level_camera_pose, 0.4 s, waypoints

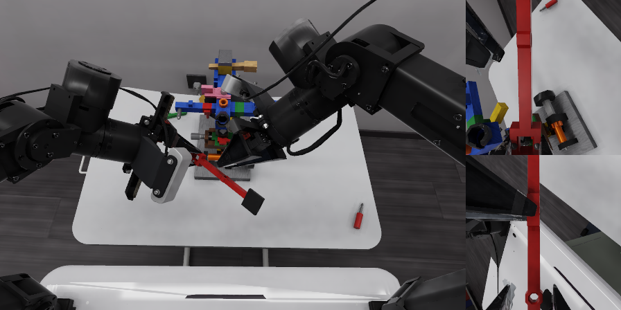R 8 410 213, -68 70 -21, 63 71 33, 27. L -54 441 238, 78 61 14, -39 65 -65, 21. Camera 700, 3 88 48, 100 -3 0
R502603303432570479563571533027 L486610310578561514461565435021

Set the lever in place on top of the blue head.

R497609302432570479563570533027 L486610310578561514461565435000
